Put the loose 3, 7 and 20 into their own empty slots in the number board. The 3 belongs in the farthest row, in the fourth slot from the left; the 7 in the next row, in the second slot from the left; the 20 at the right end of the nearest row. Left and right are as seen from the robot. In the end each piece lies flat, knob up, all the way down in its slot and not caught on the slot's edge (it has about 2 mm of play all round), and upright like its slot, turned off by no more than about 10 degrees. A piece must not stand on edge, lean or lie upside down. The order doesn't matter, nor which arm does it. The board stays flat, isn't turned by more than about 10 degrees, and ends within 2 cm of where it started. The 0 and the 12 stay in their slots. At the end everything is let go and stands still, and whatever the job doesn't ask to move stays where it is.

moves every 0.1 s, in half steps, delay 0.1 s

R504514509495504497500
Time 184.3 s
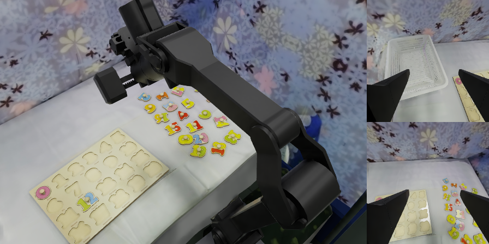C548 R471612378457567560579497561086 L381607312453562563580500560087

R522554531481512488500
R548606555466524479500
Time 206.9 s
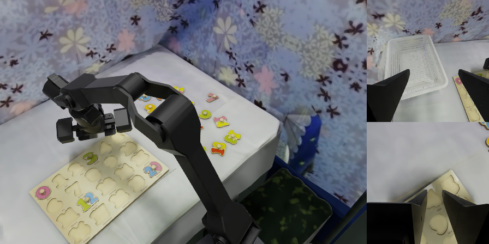C548 R443668387498593536598496517025 L381607312453562563580500560086

R653502641496554500500
R674504631496556500500
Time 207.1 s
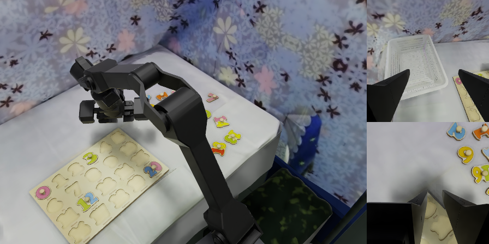C548 R456669401504594535600496500025 L381607312453562563580500560086

R691504619496558500500
R695506597496554500500
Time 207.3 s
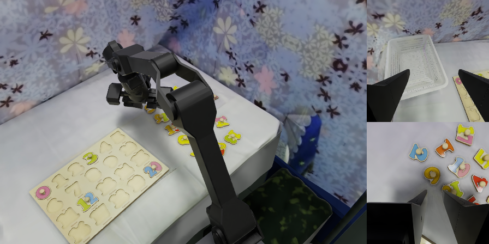C548 R474669414511594532598496480025 L381607312453562563580500560086

R691504575497552501500
R675506551497546501500
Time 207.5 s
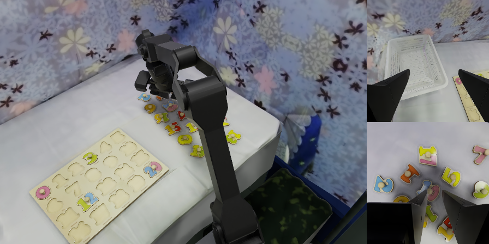C548 R493670424516595528592495462025 L381607312453562563580500560086

R646504535497538501500
R613502520497528501500
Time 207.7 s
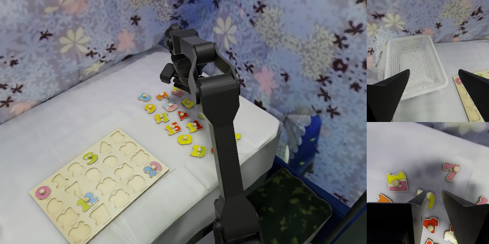C548 R510670428520595524585495448025 L381607312453562563580500560086

R569500510499516502500
R527500504502506501500
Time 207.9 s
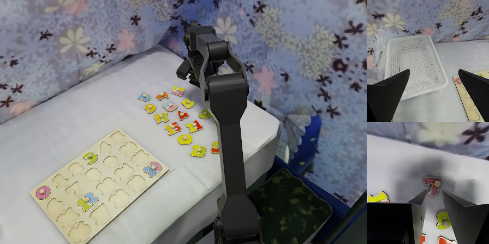C548 R520671430522595522580495441025 L381607312453562563580500560086

hold
hold
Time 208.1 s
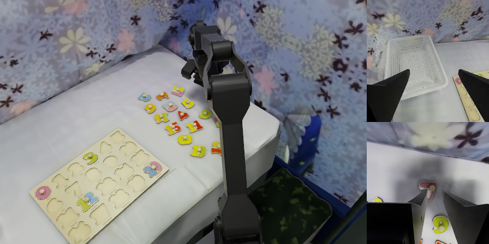C548 R522671431522595522579495439025 L381607312453562563580500560086

hold
hold
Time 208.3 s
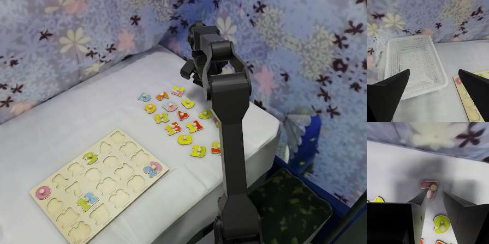C548 R522671431522595522580495440025 L381607312453562563580500560086

hold
R501504503
R504508506
R505508507503500499500
R505508507
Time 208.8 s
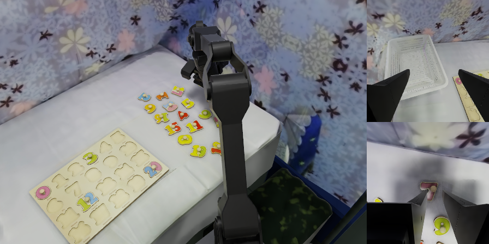C548 R522672431522595522579496439025 L381607312453562563580500560086

R504508504
R503508504503500499500
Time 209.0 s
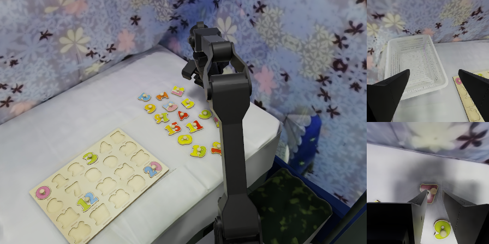C548 R523672432522595523579496439025 L381607312453562563580500560086

R503508504
R503510504
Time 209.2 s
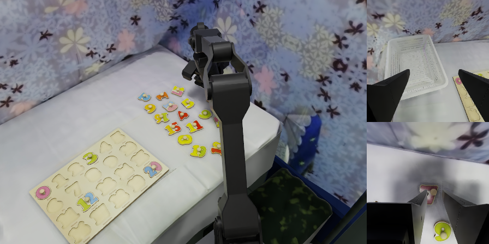C548 R523673432523594524579496439025 L381607312453562563580500560086

R503508504
R501508503
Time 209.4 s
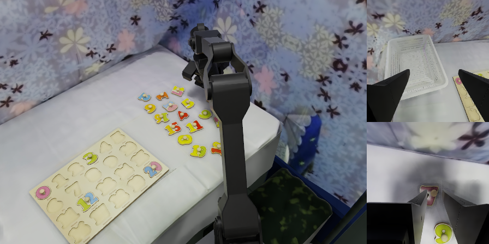C548 R523674432523594524579496439025 L381607312453562563580500560086

R502506501
R500508500
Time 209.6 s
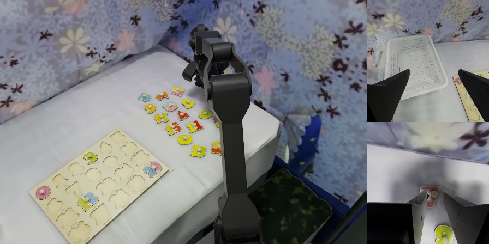C548 R523674433523594524579496439025 L381607312453562563580500560086

R500510500
R500508500
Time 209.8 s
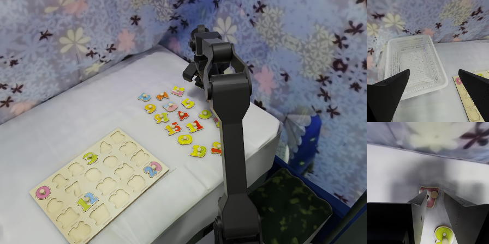C548 R523675433523594524579496439025 L381607312453562563580500560086

R500506500
R501506498
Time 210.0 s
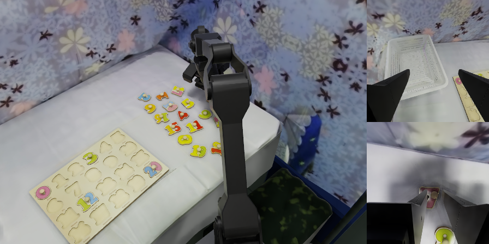C548 R523676433523594524579496439025 L381607312453562563580500560086

R498506499
hold
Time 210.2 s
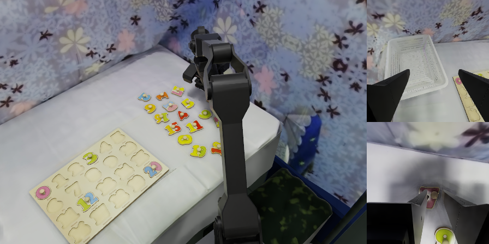C548 R523676433523594524579496439025 L381607312453562563580500560086

hold
hold
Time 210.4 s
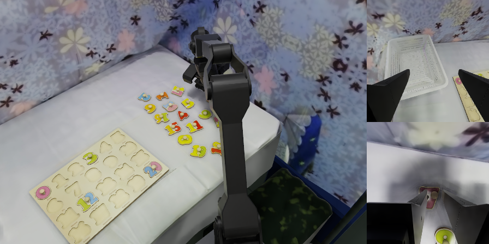C548 R523676433523594524579496439025 L381607312453562563580500560086

hold
R500500500501500498476
R502498501501500498476
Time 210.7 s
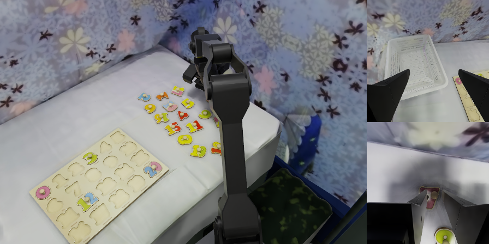C548 R523676433523594524579496439018 L381607312453562563580500560086

R500500500500500500490
R500500500500500500493
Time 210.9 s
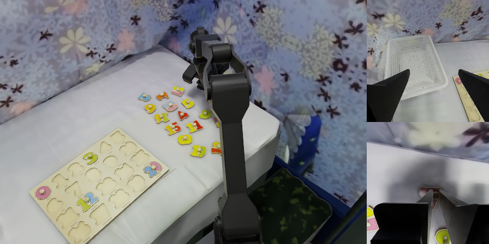C548 R523676433523594524579496439008 L381607312453562563580500560086

R500500500500500500493
R500500500500500500493
R500494500
R500486500
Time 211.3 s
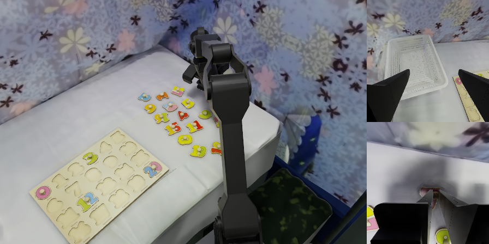C548 R523676433523594524579496439008 L381607312453562563580500560086

R497478496
R496472494
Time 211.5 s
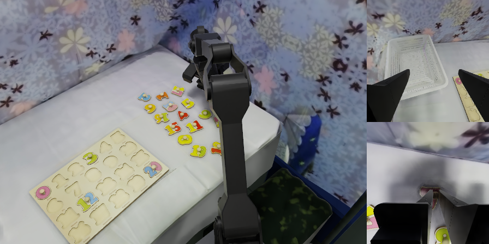C548 R523675433523594524579496439008 L381607312453562563580500560086

R495470493
R495472493
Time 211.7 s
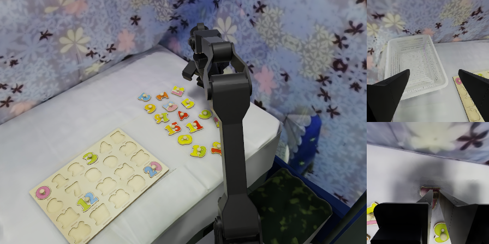C548 R523672432523594524579496439008 L381607312453562563580500560086

R495476493
R497486496
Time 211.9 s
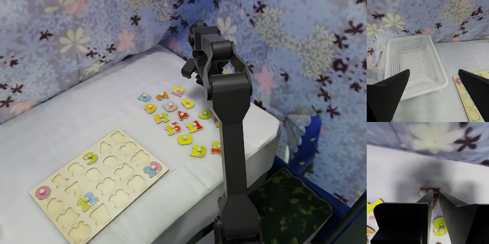C548 R522670431523594524580496439008 L381607312453562563580500560086

R497494501
hold
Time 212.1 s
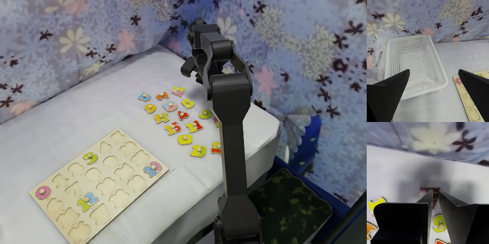C548 R522668431523594524580496439008 L381607312453562563580500560086

hold
hold
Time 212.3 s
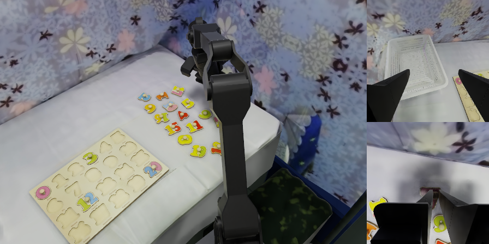C548 R522668431523594524580496439008 L381607312453562563580500560086

hold
R489500499500498500493
R462500495500488500493
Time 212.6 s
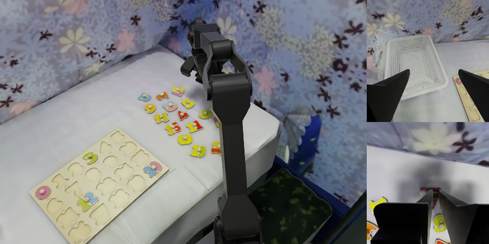C548 R522668431523594524580496440008 L381607312453562563580500560086

R422500486498476499493
R381502474498464499493
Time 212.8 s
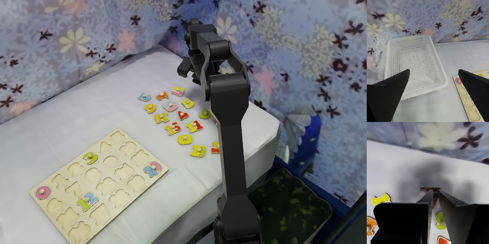C548 R517668430522594525582496443008 L381607312453562563580500560086

R351500459498454499493
R331502440497446501493
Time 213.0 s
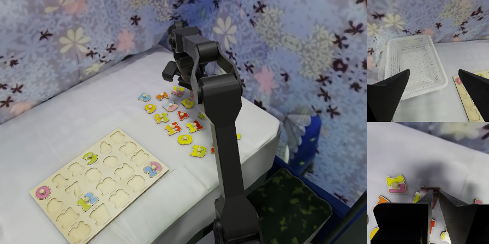C548 R504668427519594527589495455008 L381607312453562563580500560086

R319502419498440499493
R315502397496434498493
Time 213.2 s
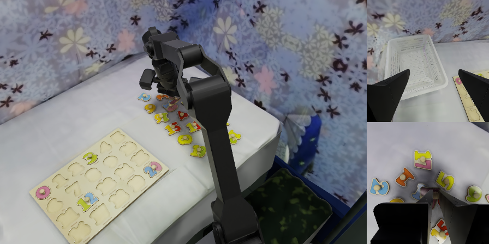C548 R487668420513595530596495473008 L381607312453562563580500560086

R318502376496430498493
R327500358498430499493
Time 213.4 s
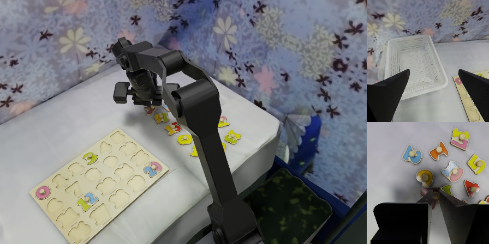C548 R469669409506595531600494496008 L381607312453562563580500560086

R347502346498430499493
R368502338499432497493
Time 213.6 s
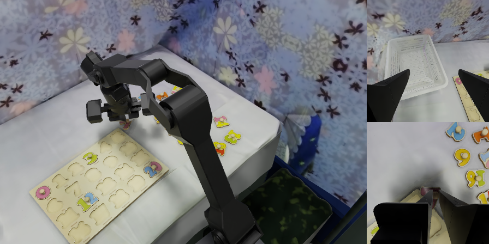C548 R453669394499595531598495521008 L381607312453562563580500560086

R390504338499436497493
R411502346499442497493
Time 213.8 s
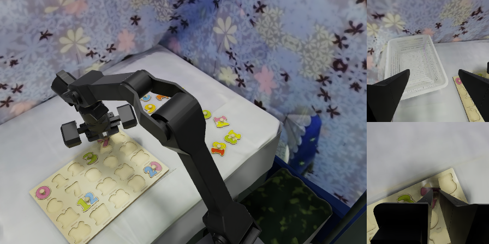C548 R440669377492595529590494543008 L381607312453562563580500560086

R434504362498448499493
R455504384500458500493
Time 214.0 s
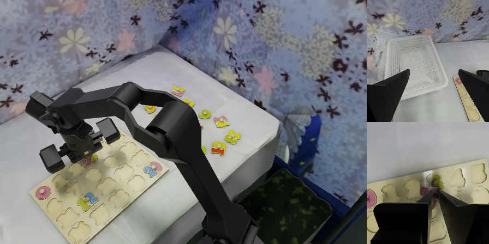C548 R433669362487596526580494560008 L381607312453562563580500560086

R472502412500470500493
R485500450500482500493
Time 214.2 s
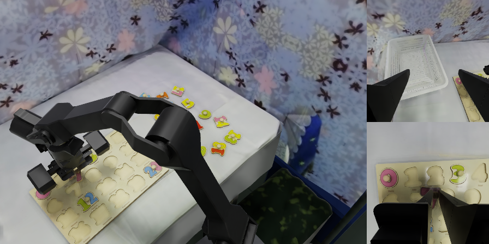C548 R429669351484596524571494570008 L381607312453562563580500560086

R495500482500492500493
hold
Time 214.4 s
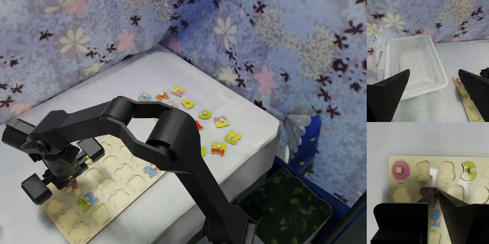C548 R428669347482596523567494574008 L381607312453562563580500560086

hold
hold
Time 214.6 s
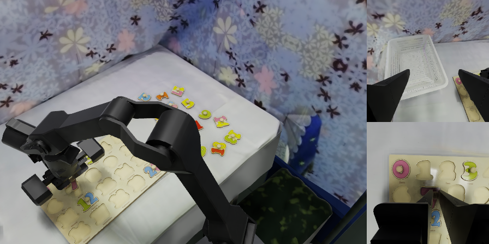C548 R428669347482596523567494574008 L381607312453562563580500560086

hold
R500504500
R500510500501500503493
R501510498
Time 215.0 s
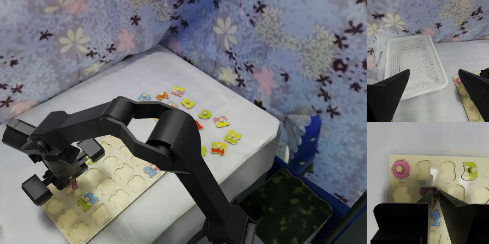C548 R428670347482596523567494574008 L381607312453562563580500560086

R501510498500500504493
R500504500
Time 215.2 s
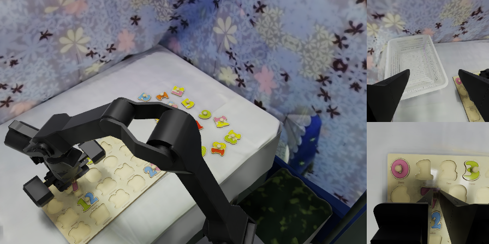C548 R428671347481595524567495574008 L381607312453562563580500560086

R501508498
R500506500
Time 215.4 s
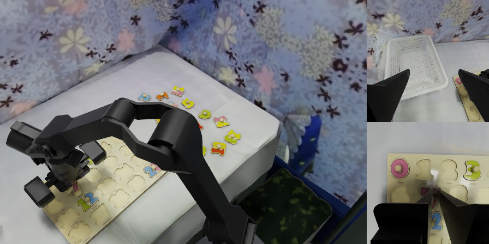C548 R428671347480595524567496574008 L381607312453562563580500560086

R500510500
R500510500501500503493
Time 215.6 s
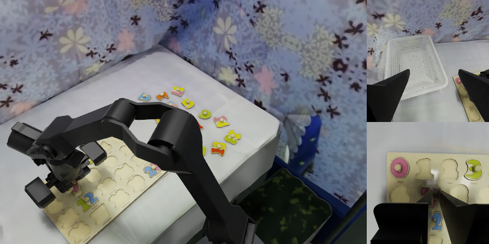C548 R428672347480595524567496574008 L381607312453562563580500560086

R500510500
R500510500
